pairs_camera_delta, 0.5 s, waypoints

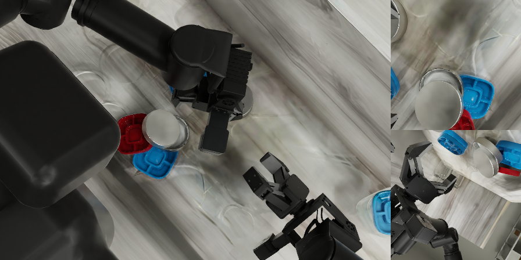R 106 53 1009, -68 -72 13, -37 19 -91, 107. L 14 -41 1139, -25 26 93, -95 -24 -19, 107. Camera 1201, 0 -17 -99

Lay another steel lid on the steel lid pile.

R: position x=+0 y=+0 z=+0 | L: position x=-64 y=+25 z=-3 rotation rx=-7.2 ry=-6.4 rz=+18.0 grip=-1
